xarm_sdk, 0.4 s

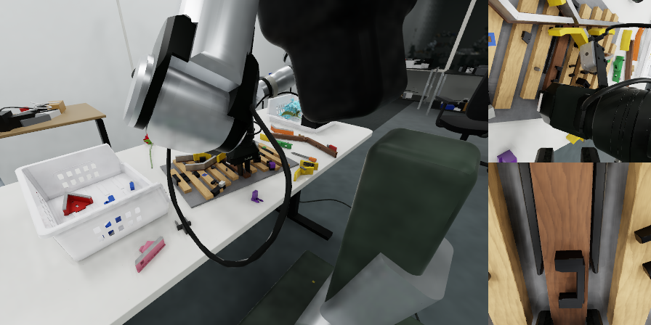R 207 11 25, -10 2 -99, -16 -99 0, 24. L 222 121 178, 15 -69 -71, 17 -69 71, 21. Camera -295 509 447, 62 -62 -48, -70 -71 0
right.set_servo_cartesian([207.0, 10.8, 25.3, 180.0, 5.9, -9.4])
right.set_gripper_position(221)
left.set_servo_cartesian([222.1, 120.6, 178.2, 135.0, 1.1, 13.2])
left.set_gripper_position(195)

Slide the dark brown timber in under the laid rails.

right.set_servo_cartesian([217.2, 10.3, 25.6, 180.1, 5.9, -9.5])
right.set_gripper_position(107)
left.set_servo_cartesian([222.0, 120.7, 178.0, 135.1, 1.1, 13.1])
left.set_gripper_position(205)
